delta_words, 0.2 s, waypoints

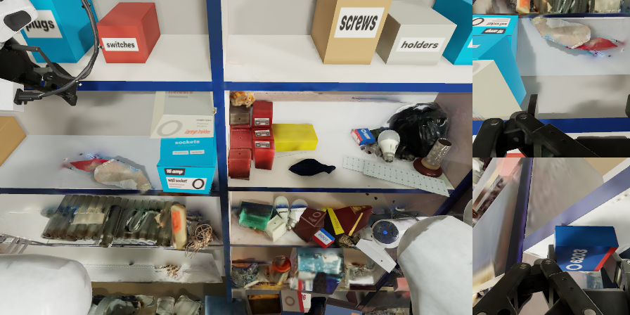R 611 1016 589, 49 78 39, -63 1 78, 51. L -358 299 466, -1 88 47, -100 -2 2, 88. Camera 1035, 0 69 72, 100 0 0

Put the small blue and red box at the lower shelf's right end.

R right 4 away 2 tipaway 0 close 40 L right 0
